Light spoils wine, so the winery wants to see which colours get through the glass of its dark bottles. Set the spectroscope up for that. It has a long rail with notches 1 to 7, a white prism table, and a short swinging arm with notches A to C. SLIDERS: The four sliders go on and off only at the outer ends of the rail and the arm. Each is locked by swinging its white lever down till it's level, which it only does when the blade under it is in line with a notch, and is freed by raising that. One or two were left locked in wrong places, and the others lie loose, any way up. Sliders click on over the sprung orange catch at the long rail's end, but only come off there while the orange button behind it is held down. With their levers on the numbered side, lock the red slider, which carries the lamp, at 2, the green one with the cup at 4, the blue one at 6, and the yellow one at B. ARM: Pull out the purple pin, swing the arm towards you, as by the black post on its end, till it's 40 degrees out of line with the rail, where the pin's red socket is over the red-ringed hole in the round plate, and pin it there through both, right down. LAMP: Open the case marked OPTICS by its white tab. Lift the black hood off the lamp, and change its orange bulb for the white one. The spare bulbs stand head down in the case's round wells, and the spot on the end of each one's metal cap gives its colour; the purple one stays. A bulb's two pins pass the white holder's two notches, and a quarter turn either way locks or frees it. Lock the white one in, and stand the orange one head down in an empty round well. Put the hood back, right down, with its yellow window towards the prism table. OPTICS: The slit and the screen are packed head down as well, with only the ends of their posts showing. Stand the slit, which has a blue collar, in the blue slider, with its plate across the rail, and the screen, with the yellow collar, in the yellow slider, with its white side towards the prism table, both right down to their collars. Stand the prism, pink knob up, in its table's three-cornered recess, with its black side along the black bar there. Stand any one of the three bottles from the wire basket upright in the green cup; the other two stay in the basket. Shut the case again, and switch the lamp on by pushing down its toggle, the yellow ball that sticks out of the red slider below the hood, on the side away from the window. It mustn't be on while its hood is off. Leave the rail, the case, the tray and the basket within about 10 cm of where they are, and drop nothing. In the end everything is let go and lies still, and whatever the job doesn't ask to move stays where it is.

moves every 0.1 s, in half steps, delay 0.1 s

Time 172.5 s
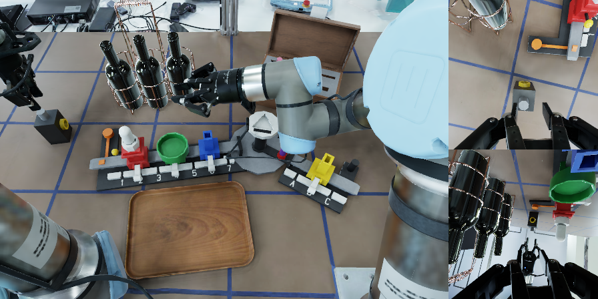C557 R468623369407532518488520403032 L374638375499600500520500402045

L477514508500510500500
L489506505
L494504503
L497502503
hold
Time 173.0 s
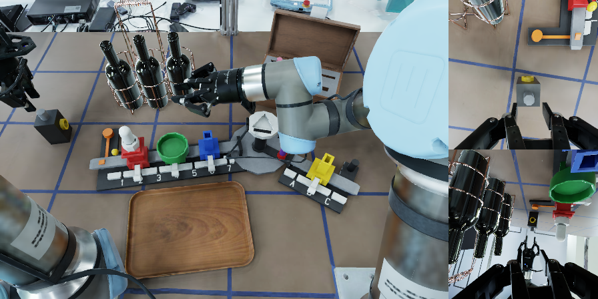C557 R468623369407532518488520403032 L372640376499600500516500401045

hold
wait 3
L501514499499502499500
L502530496
L502556496
L502578493
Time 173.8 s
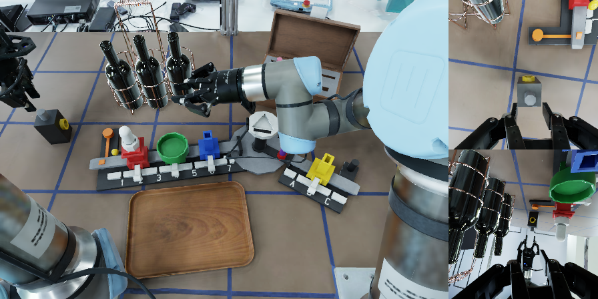C557 R468623369407532518488520403032 L372642376500600500515500401045

L500576494
L502568496
L502548496
L502530496
L502518496499500501460
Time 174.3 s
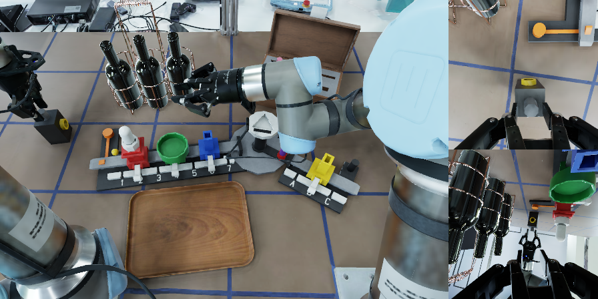C557 R468623369407532518488520403032 L372651376500600499515500401045

L503510497499500501460
L501504499499500501460
hold
L501498499500500500468
L500498500500500500478
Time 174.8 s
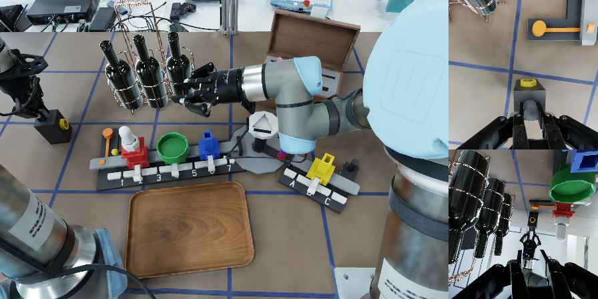C557 R468623369407532518488520403032 L372652375499600499515499401023

L500498500500500500478
L500498500500500500478
L500488500
L500480500
L500456500
L500434503
L514400498
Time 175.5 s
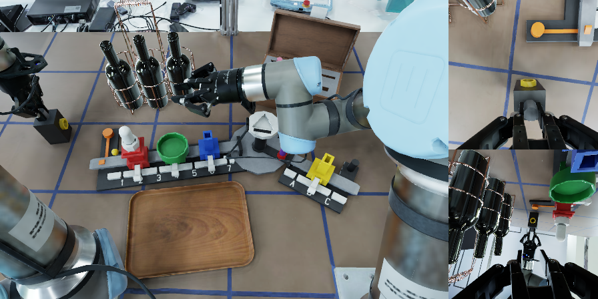C557 R468623369407532518488520403032 L372650375500600498515498401023

L529370492
L544340486
L554318482
L561304478
L566296476
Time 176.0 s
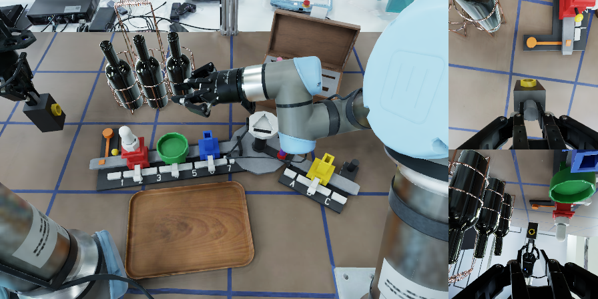C557 R468623369407532518488520403032 L378629373500600498515498401023

L574300471
L583306468
L610348456
L637386447
L663428437503502500490
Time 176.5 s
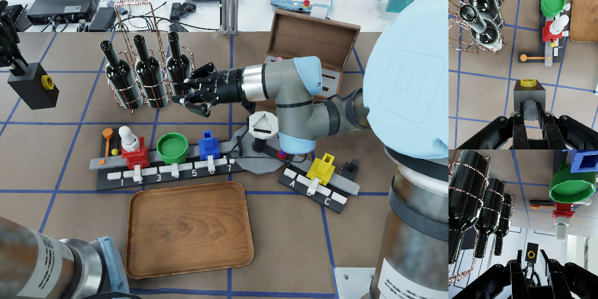C557 R468623369407532518488520403032 L389604369500600498515498401023

L682458430
L690488425
L696510422
L686534426
L675550431
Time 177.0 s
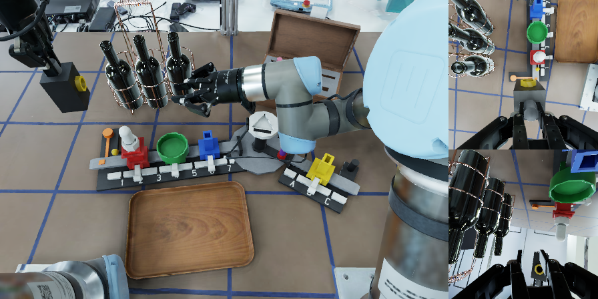C557 R468623369407532518488520403032 L419598358499600499514499401023

L639550446
L606544458
L569530474
L540518484
L523508492
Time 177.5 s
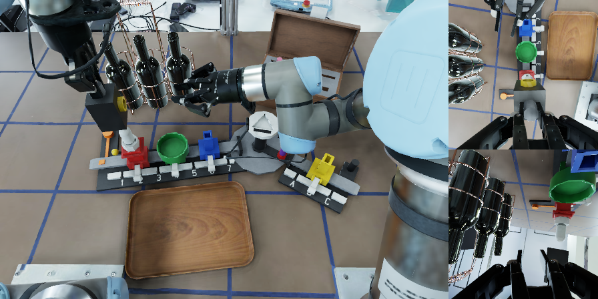C557 R468623369407532518488520403032 L436605351499600499514499401023

L511504497
L506500500
hold
hold
hold
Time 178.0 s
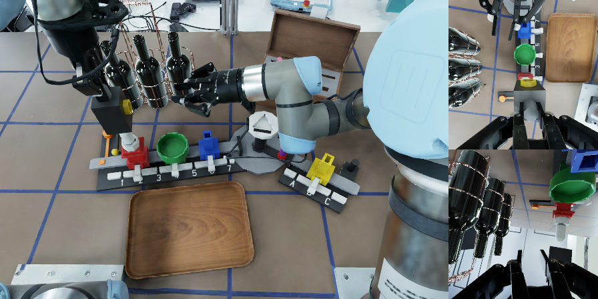C557 R468623369407532518488520403032 L438605350499600500514500401023

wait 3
L499512499
L499524499
L499552499499498499490
L497574500
L497592500
L499604501
L500602500
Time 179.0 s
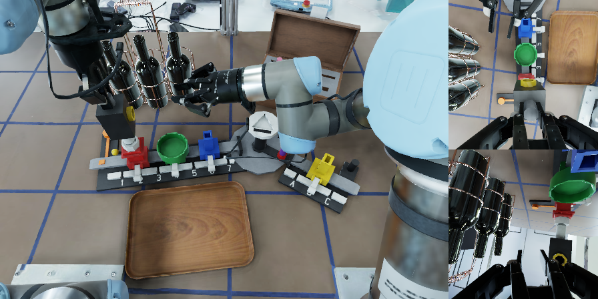C557 R468623369407532518488520403032 L437614350500600500515500401023

L500596500
L500580500
L499566499
L499550499
L499538499
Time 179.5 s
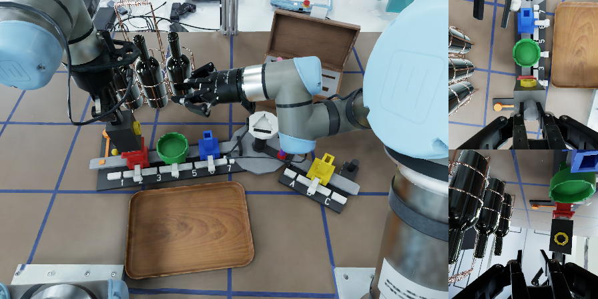C557 R468623369407532518488520403032 L437627350500600499515499401023

L499526499
L500516500
L500510500
L500506500
L500504500
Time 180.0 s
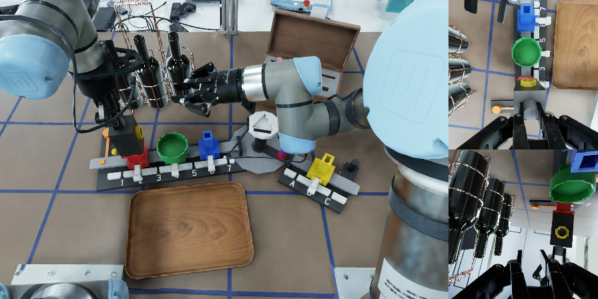C557 R468623369407532518488520403032 L437629350500600499515499401023

hold
hold
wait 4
R514502506496500493500 L500500500500500500522
R529506511493502484500 L500500500500500500522
R571514526487508460500 L500492500500500500522
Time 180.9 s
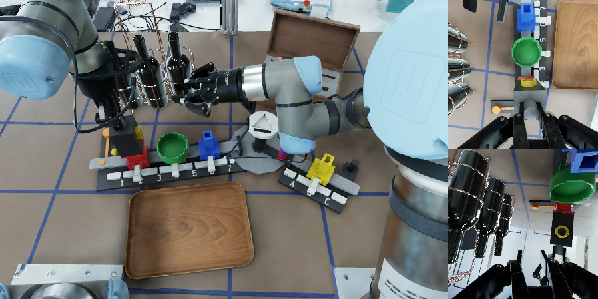C557 R469623370408534518488519403032 L437630350500600499515499401023

R609522540479512437500 L500484500500500500522
R650530554473516416500 L500460500500500500519
R681534560468518399500 L499434501
R700534564464518389500 L499428501
R715532564461520383500 L499428501
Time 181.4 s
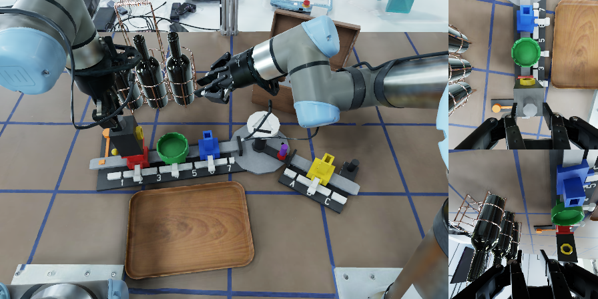C557 R487628379429568519486512402032 L437625350500600499515499401045

R720530564460520379500 L499446501
R723526564460520379500 L501464501
R723524567460520376500 L501478501
R723526570458520377500 L501488501
R721524571460522376500 L500492500
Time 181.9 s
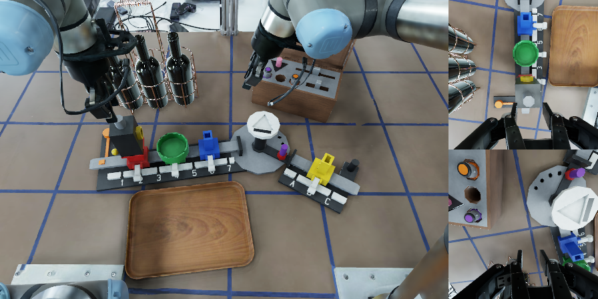C557 R520633389485599505479502402032 L437619350500600499515499401045

R720522573461522377500 L500494500
R710520571462520381500 L499496501
R699518571465518387500
R660514558472514409500
R625512547477510429500
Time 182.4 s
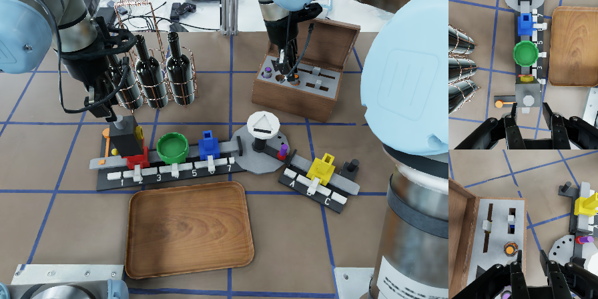C557 R549637399539591486468499405032 L437619350500600499515499401045

R580508532486506453500
R549506520491504473500
R527504511495502486500
R513502505497502491500
R506502503
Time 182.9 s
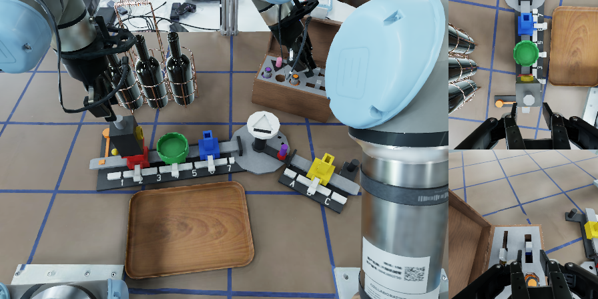C557 R562637404560577477465500406032 L437619350500600499515499401045

hold
hold
hold
hold
hold
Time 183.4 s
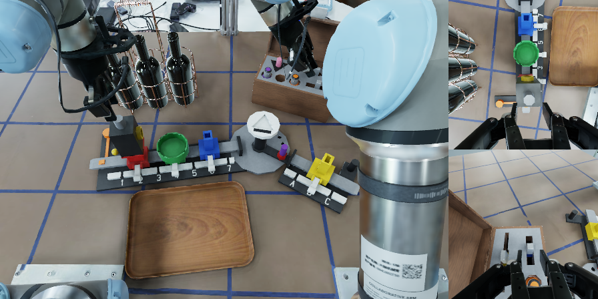C557 R562638404561576477464500407032 L437619351500600499515499401045

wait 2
R509512495
R517524489500500503500
R533544483
R546558479
R546556482
R542550483
R530532488
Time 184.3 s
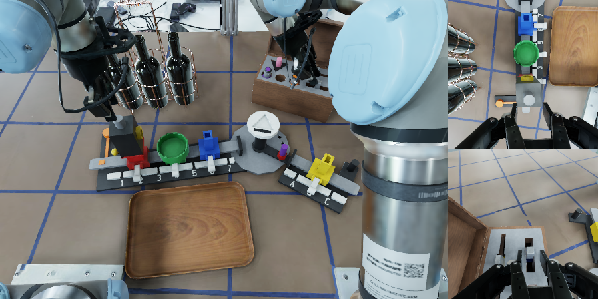C557 R567645401560577476464499407032 L437619350500600499515499401045

R520518492
R511508495500500500468
R507502499500500500468
R504498499500500500468
R503496500
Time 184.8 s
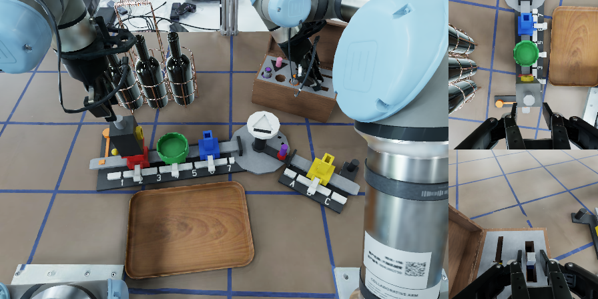C557 R569648400560577476464499407027 L437619350500600499515499401045

R501496501500500500478
R500498500500500500486
R500498500500500500486
R500498500500500500486
R500490500
R499482501
R499464501
R499448501
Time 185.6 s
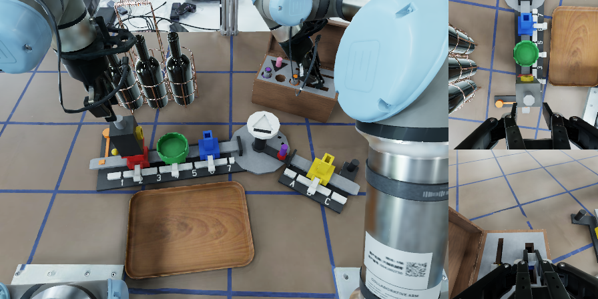C557 R570646400560577476464499407015 L437619350500600499515499401045

R499422501
R500400500
R500384500
R500376500
R500390500
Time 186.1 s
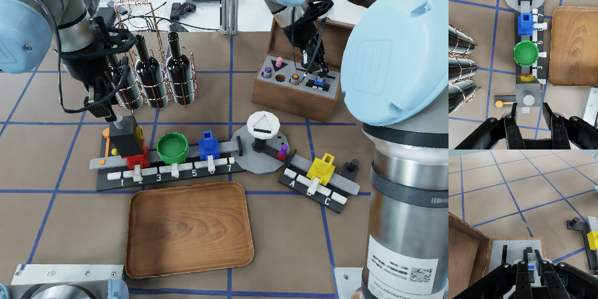C557 R570635400560577476464499407015 L437619350500600499515499401045

R500406500
R499436501
R499460501
R499478501
R499490501
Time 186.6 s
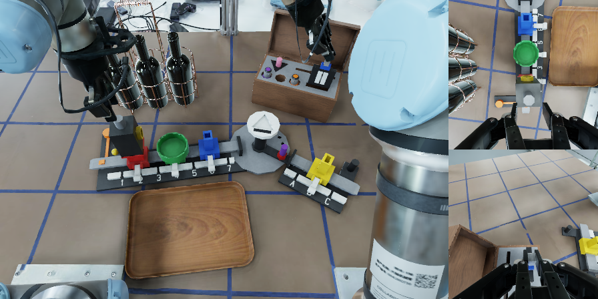C557 R570622400560577476464499407015 L437619350500600499515499401045

R499494501
R497498500
hold
hold
hold
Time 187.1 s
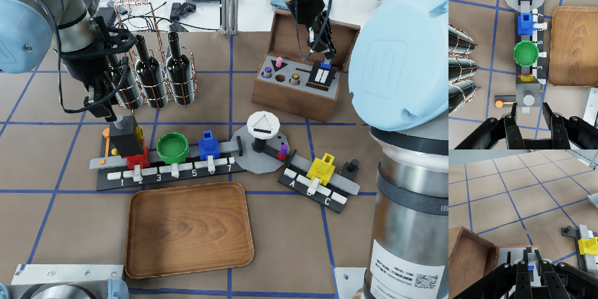C557 R569621401560577477464499407015 L437619350500600499515499401045

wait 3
R499488499503498503490 L513498507500506494492
R495472494503498506490 L526496516502512487492
R478454482511498517490 L564490539504528469492
R463438472519498529490 L596484558506540453490
R433448453533496549490 L632478579509556437500
R411464438543496566490 L659474595511566424500
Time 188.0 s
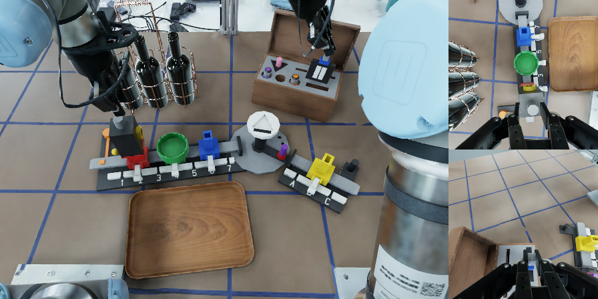C557 R567616399555581480465501406015 L444618354511599500505499400037

R389480423554494584490 L675470604511574415500
R372490411561494594490 L684468610512578411500
R363494407566492602490 L684466610512578411500
R356494402569492605490 L679466608512576411500
R354494401570492607490 L666486588511562427500
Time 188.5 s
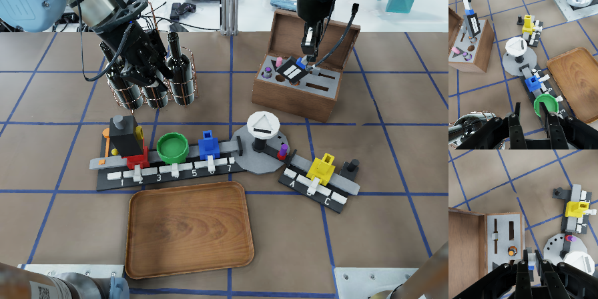C557 R548614386510599510463513408015 L472613371553584491466511407035

R354492398570492607490 L651504567509550439500
R360494401569492602490 L621522540507534461500
R367496403565492598490 L593534520504520475500
R388526416556494582490 L561528506503512486500
R410558428545494568490 L537520501502506493500
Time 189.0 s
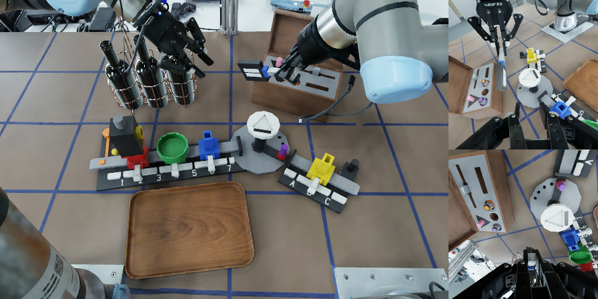C557 R527614372459581543456524413015 L491615378570569480452525416035

R438570446531496548490 L520512501
R459574462520496530490 L510508499
R477556475511498517490 L504506499
R486538485505498509490 L503504500
R493522493
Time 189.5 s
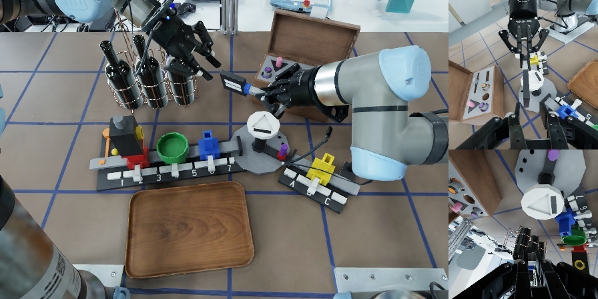C557 R519623366443564552453526416015 L494616378570568480451526417035

R497512497
R500508500
R500504500
hold
hold
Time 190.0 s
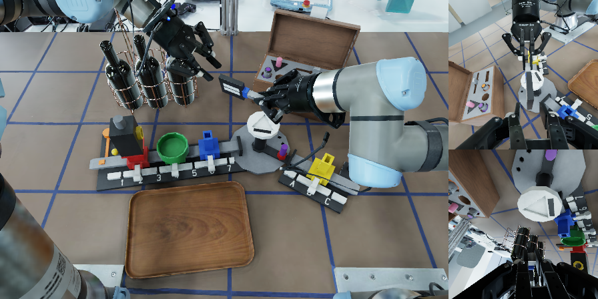C557 R519624365443563552453526416015 L494616378571568480451526417035

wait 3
L510512496
L520522492499498499500
L539542486
L553556480496498498500
L551554482
L547548483
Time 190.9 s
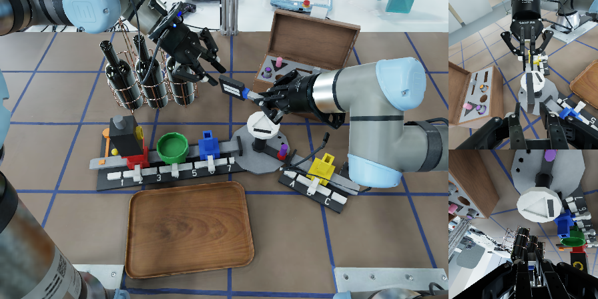C557 R519624365443564551453526416015 L498621377571567480452526416035

L533534488
L521522494
L513512496500500500466
L506506497500500500466
L503504497500500500466
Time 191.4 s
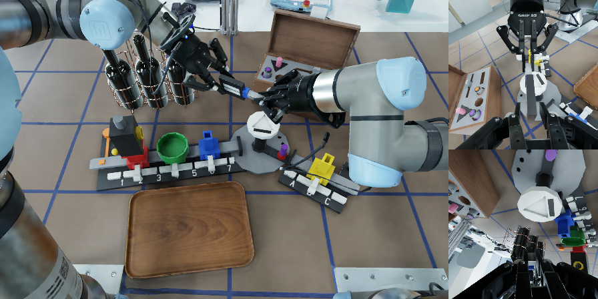C557 R519624366443564552453526416015 L502625376571567479452525416035

hold
L501502499500500500477
L500500500500500500488
L500500500500500500488
R500500500500500500520 L500500500500500500488
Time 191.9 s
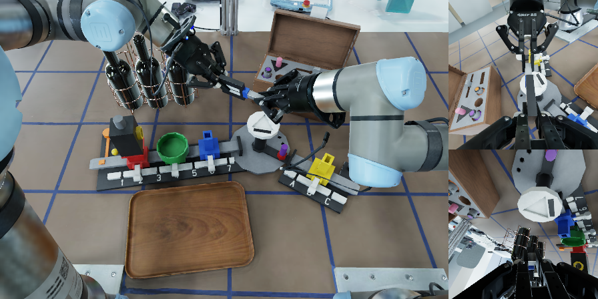C557 R519624366443564552453526416015 L502625375571567480452526416013

R501500499500500500520
R506494495500500500520
R512488489500500500520
R531468471500500500517 L491492503
R548450455 L483484505
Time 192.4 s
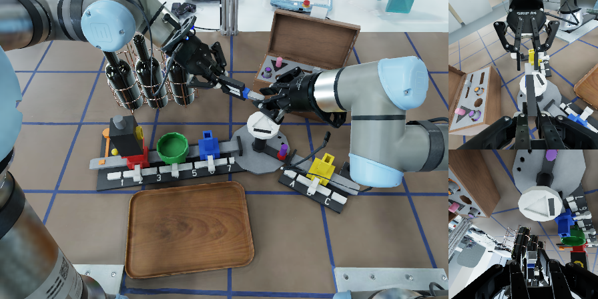C557 R519623365443563552453526416034 L503625375571567479452526416013

R552446451 L472476505504502504490
R552446451 L462466506512504510490
R538462464 L462470495529512525490
R525478477 L464478485546518540490
R515490486 L465486472565526554490
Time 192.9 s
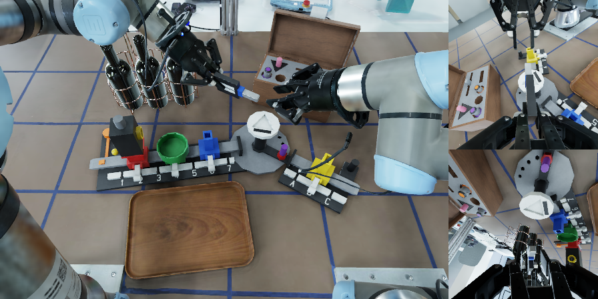C557 R527615359443563552453526416035 L498623375566573482448527419013

R506498492 L467494462577532567490
R503500494 L466494458587536575490
R502502496 L467494457592536580490
R501502499 L466492455595538581490
L466490455597538582490
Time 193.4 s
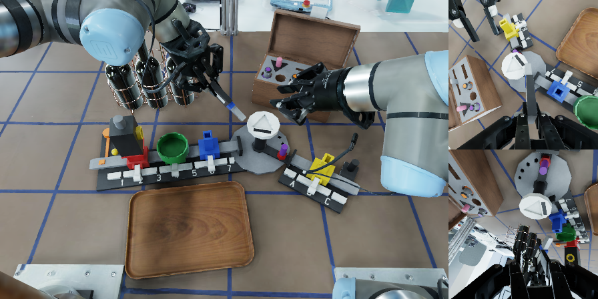C557 R527614358443563552453526416035 L494624368533594508424532444013

L467494457597538582490
L469498458597538582490
L471502461593536578490
L474506464587534575490
L480504470570528560490
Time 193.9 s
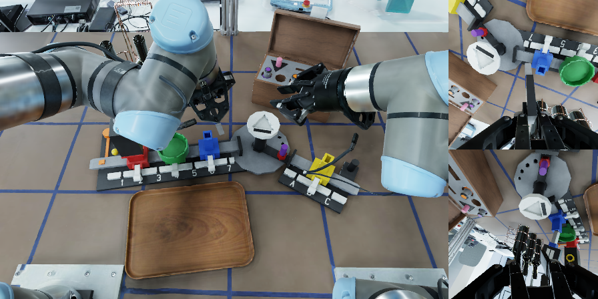C557 R528615358443564552453526416035 L489625362500586551405515474013

L484504474555522547490
L489502483536514529490
L492500488522508518490
L495500494511504509490
L497498497505502506490
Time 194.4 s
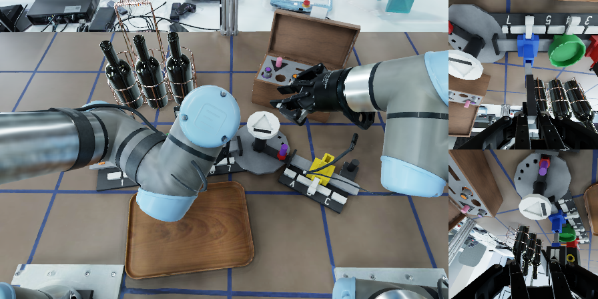C557 R528615358443564552453526416035 L487625359490571570401501485013

hold
hold
hold
hold
hold
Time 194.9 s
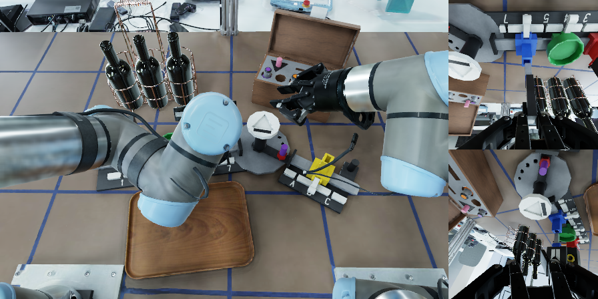C557 R528615358443564552453526416035 L487625359489570570401500485013

hold
L500504503
L501510504500500497490
L501514504
L500518503
L499520501
L499522501
L500526500
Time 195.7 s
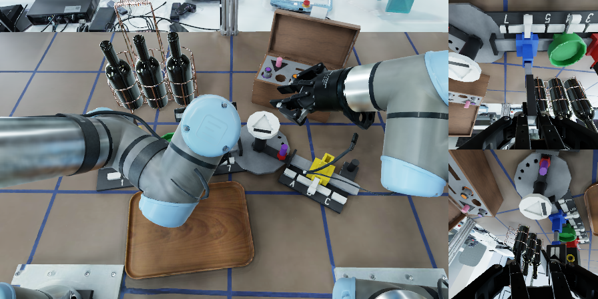C557 R528615358443564552453526416035 L487627360490570571401501485013

L500530500
L500536500
L500542500
L499544499
L499544499
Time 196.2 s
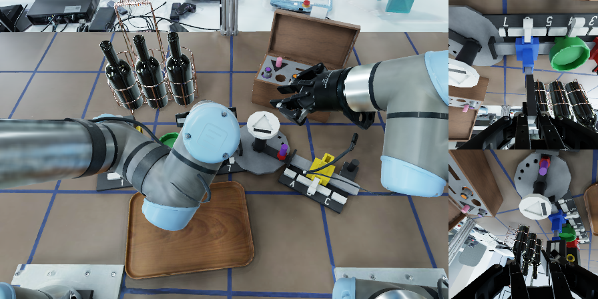C557 R528615358443564552453526416035 L487632360490570571401501485013

L499538499
L500532500
L500522500
L500514500
L499508501
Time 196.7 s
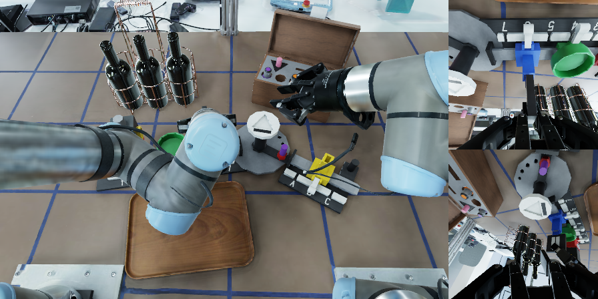C557 R528615358443564552453526416035 L487637360490570571401501485013

L499504501
hold
hold
hold
hold
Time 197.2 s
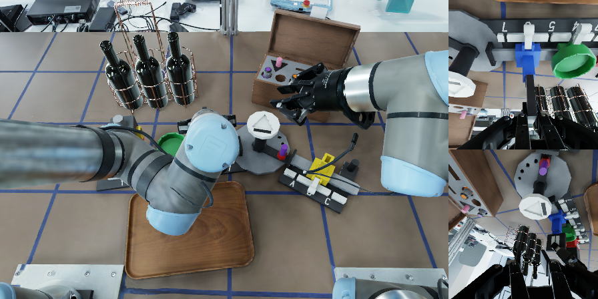C557 R528615358443564552453526416035 L487637360490570571401501485013

hold
R508504509496508501506 L500500497499500501524
R515508519492514500506 L500500497499500501524
R535520549477536499506 L500494492499500501524
R553528577465552498506 L502490487499500501524
R575540608451574497500 L504470472500500500517
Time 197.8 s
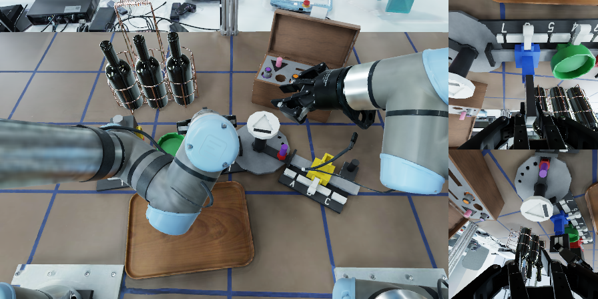C557 R530616361447567553446521419041 L487638359490571570401500485035

R592548630439590497500 L507452455
R603554644432602495500 L507448452
R610556652427608495500 L507448452
R612558656425612494500 L505460465
R613558657425612494500 L502474476
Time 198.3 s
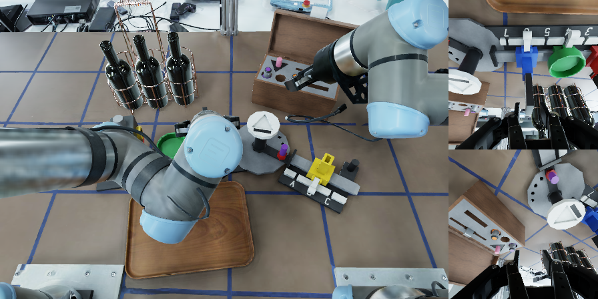C557 R545624382474585546413500451041 L488632354490571570401500485037

R614560656425614494500 L502484484
R614560656425614494500 L500490492
R608556646428606494500 L500492494
R602552637432600495500 L500494497
R582542610446580496500 L501496499
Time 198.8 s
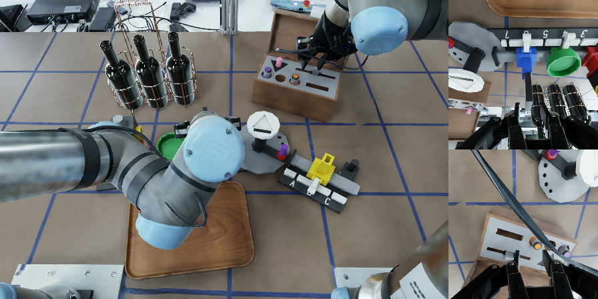C557 R561632405495598518401494509041 L488630352490571570401500485037

R563534584458562496500
R542522554472540496500
R525514532483524497500
R514508517490514498500
R507504507496506498500
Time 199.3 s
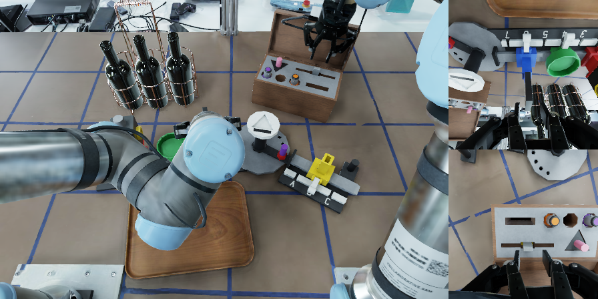C557 R569636415500600501406499535041 L488630351490571570401500485037

R504502504
hold
hold
hold
hold
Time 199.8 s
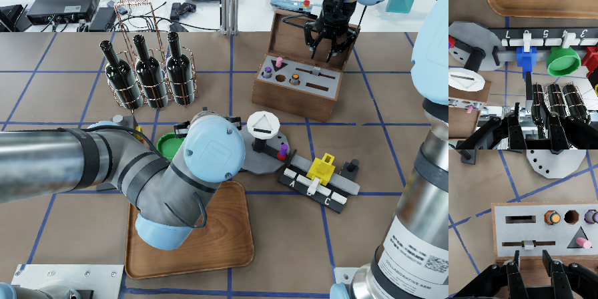C557 R569636416500600500407500536041 L488629352490570570401500485037

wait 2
R500516500
R500532500
R501558499
R501580499
R501578499
R500570500
R500548500
